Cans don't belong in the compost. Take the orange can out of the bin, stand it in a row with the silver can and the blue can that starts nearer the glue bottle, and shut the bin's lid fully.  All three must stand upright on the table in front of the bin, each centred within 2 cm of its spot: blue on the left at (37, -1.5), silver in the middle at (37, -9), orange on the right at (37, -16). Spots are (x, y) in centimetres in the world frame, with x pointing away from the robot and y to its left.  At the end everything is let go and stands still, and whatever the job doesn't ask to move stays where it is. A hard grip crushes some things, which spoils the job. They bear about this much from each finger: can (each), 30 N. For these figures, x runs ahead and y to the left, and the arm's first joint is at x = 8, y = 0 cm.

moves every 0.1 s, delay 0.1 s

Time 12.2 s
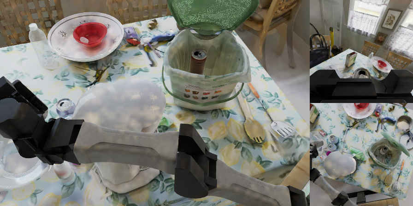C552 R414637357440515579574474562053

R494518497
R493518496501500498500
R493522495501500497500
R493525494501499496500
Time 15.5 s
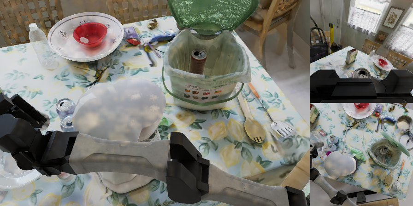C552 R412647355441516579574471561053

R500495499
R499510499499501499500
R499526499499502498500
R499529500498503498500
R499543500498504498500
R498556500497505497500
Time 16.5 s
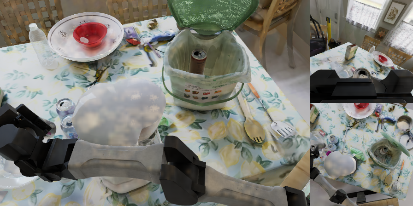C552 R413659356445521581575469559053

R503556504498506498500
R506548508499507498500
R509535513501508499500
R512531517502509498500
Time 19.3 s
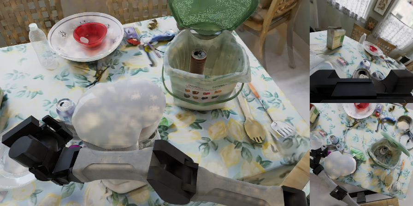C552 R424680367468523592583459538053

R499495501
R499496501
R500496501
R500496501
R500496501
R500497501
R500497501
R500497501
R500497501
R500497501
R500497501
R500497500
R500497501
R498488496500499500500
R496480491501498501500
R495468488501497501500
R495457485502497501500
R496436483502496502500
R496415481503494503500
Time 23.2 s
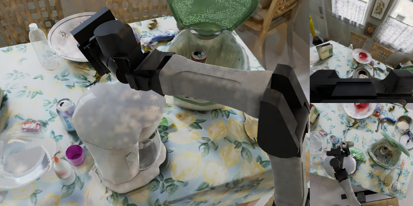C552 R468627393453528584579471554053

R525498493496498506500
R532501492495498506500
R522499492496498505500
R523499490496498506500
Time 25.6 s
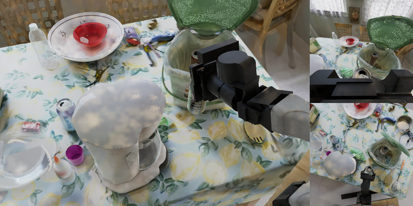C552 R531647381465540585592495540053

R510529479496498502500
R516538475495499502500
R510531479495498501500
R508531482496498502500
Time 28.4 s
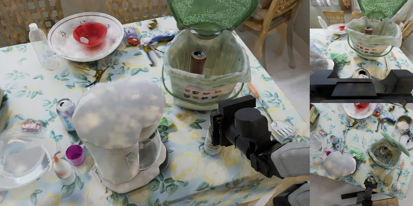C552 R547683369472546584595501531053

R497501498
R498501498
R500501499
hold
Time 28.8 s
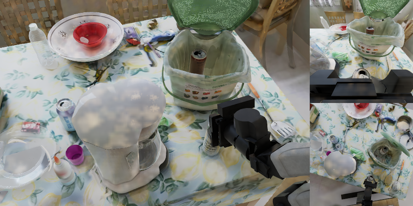C552 R546683368470546584594501533053

hold
hold
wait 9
R501501499499500499516
R501501499499500499516
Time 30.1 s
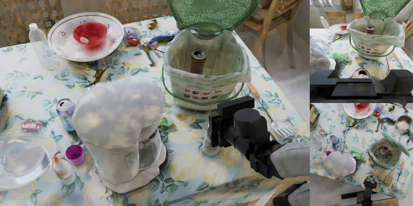C552 R546683368470546584594501533054

R501501499499500499511
hold
hold
hold
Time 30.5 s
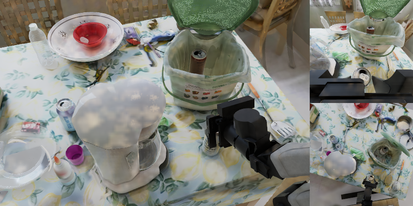C552 R546684368470546583594501533068

hold
R500488498
R501477496
R501466495
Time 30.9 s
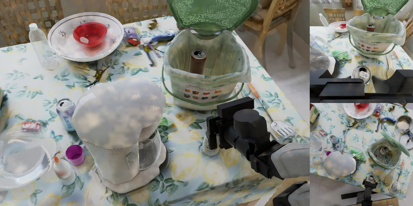C552 R547684367470548582594501534068

R500460496
R492452502500497500500
R486447506498493499500
R475445515498489499500
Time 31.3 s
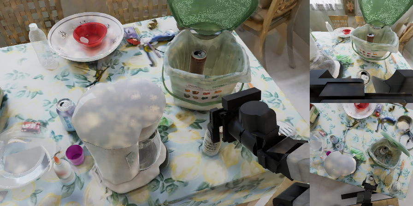C552 R545670367468545584594502535068

R466446520499484500500
R459454524500480499506
R456460526500478498506
R452461529501477499500
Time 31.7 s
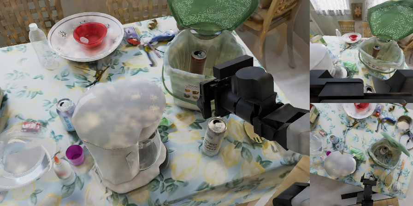C552 R534652374456543579588503547071

R450459532502477500500
R453465530503479501500
R458472525503481501500
R462480521502482501500
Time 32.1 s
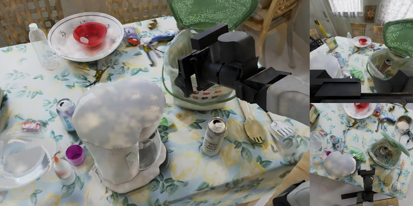C552 R519641384441542569577504564074

R473487515501486500500
R470488515502486501500
R467489517502486501500
R460487521502484501500
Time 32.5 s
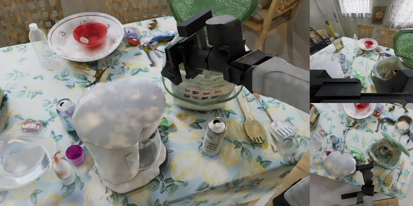C552 R509637389432542560568505573074

R469489518502488501500
R467492514502486501500
R463495512502485501500
R455496516502483501500
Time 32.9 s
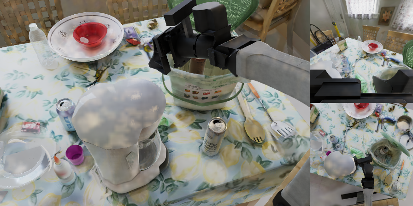C552 R500635396425541553560506580074

R465499512502486501500
R465502509502485501500
R463504509502484501500
R455503514503482501500
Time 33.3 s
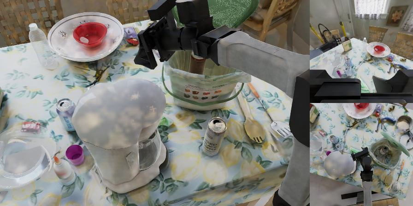C552 R489636400419540543549507587074

R464504510503485501500
R465509505502484501500
R465513504502483501500
R459514507502481502500
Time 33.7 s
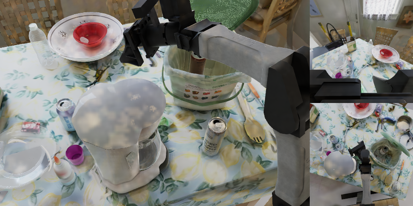C552 R478638403413538532537507593074

R457521504502479502500
R459527500501477502500
R466525497501479502500
R469529493501477503500
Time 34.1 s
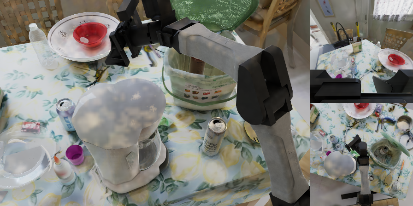C552 R465643406408536516520507598074

R471531490502476504500
R477524491502480504500
R479530487501478505500
R480533484501476506500
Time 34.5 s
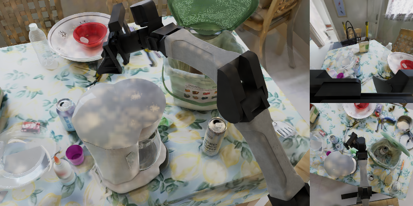C552 R457652404406534498501508600074

R485525488501480506500
R488532484500479507500
R490535479500477508500
R491526484501481508500
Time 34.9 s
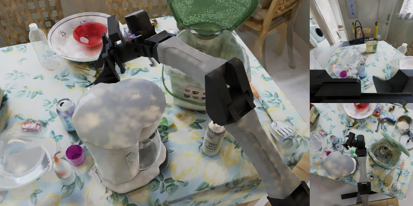C552 R453661401406529480482510598074

R493529483501481509500
R495528481500482509500
R494526483501482510500
R495520487502486509500
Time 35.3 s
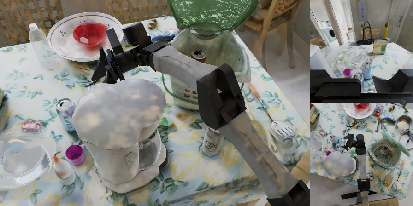C552 R451669396409522465466510594074

R496517489502488508500
R498515489502490507500
R497515490502491507500
R498517491502492506500
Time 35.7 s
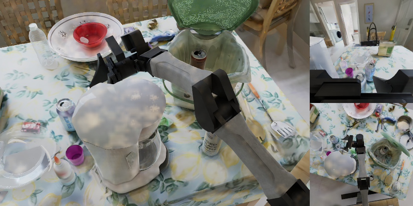C552 R450673393412517456457508590074

R497518493502493505500
R497519494502494505500
R498519495502494505500
R498516494501494505500
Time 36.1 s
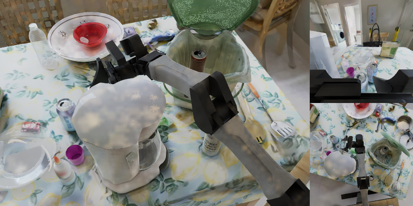C552 R450676391414515452452507588074

R498514496502495505500
R498511497502496504500
R498508499502497504500
R498506500503497504500
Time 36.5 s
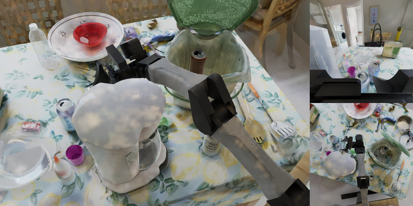C552 R450679389415513449450508586074

R498506500502498503500
R498506500502498503500
R499507499
R499507500
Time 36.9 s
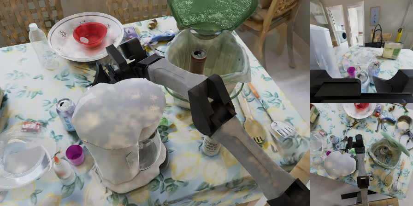C552 R450679389415512448449506586074

R499504501
R498499501
R498494502503500502500
R498492502503500502500
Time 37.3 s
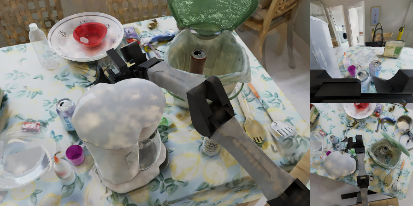C552 R450682389416512448448507585074

R499493501
R499494501
R500495501
R500495501
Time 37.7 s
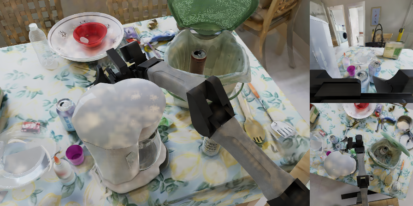C552 R449682389416512448448505585074

R500495501
R500495501
R500495501
R500496500
R500497500
R500497500
R500497500
R500497500
R500497500
R500497500
R495506498
R491514497
R490516497
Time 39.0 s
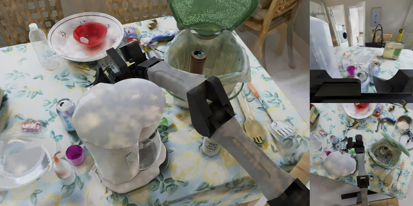C552 R449681389416512448448504585074

R489522496
R490527497
R492531498499502498500
R494536499498502497500
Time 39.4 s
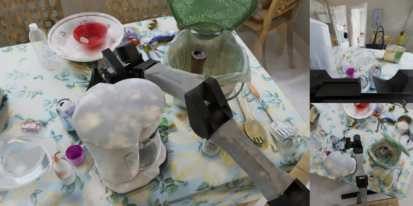C552 R446679387416511446446500584074

R497538500497503496500
R498541500496503494500
R498543499496503494500
R497544498496503494500
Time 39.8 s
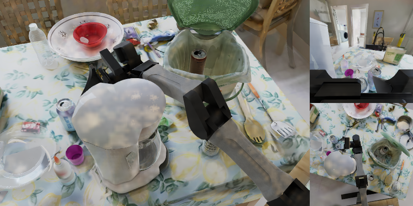C552 R444679387416510446445497584074

R496544497495503494500
R497540498496503495500
R499537500496503495500
R501536501496503495500
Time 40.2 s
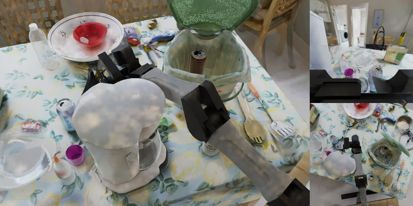C552 R442682385417510446445497584074

R502537501496503494500
R502537501496503494500
R502537501496503494500
R502533501496503494500
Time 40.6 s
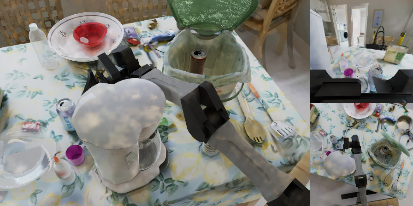C552 R442684386416511446446498584074

R502521501497502496500
R501505501
R500493501
R499490501
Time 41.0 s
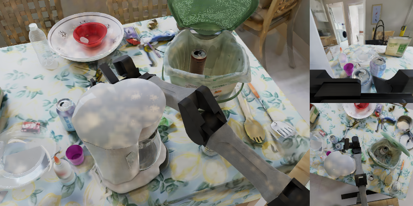C552 R443693385416513448448504585074

R499490501
R499490501
R499491501
R500492501
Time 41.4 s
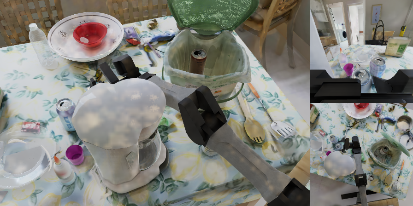C552 R443693385416513448448504585074

R500493501
R500494500
R500494500
R500494501
R500494500
R500494501
R500495501
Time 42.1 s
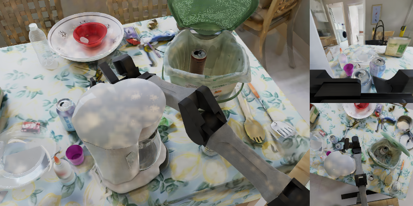C552 R443693385416513448448504585074

R500495501
R500495501
R500495501
R499495501501500501494
R499496500501500501494
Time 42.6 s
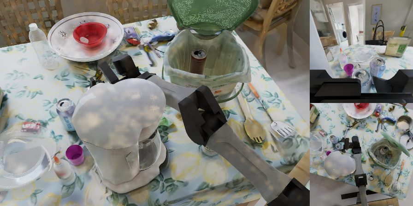C552 R443692385416513448448504585072

R500498500500500501488
R500500500500500501488
R501504499500500500488
R501507499500500500488
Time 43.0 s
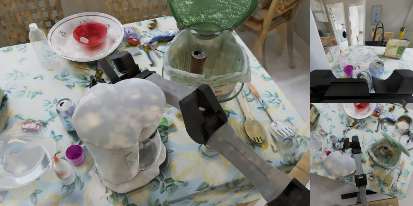C552 R443689386416513448448503585061

R501508499499500499488
R500505500500500500494
R500503500500500500494
R503489503499500500494
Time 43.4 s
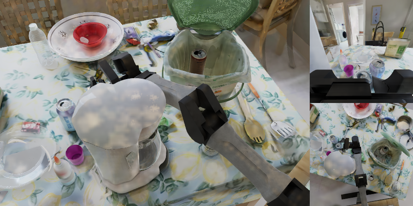C552 R443690385416513448448503585059

R506474506498501501504
R514458517499505500500
R521444528500510499500
R531436542503517499500
